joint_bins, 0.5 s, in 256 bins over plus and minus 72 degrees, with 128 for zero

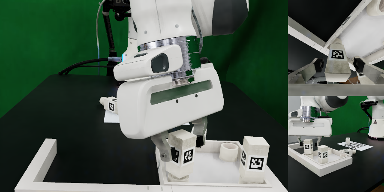R joints -13 37 13 -114 15 163 -13, 645 2 82, 22 19 -96, -64 77 0, 58. Camera 1087 -109 289, -95 10 -28, 9 99 5

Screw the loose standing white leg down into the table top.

147 131 110 144 104 96 134 187
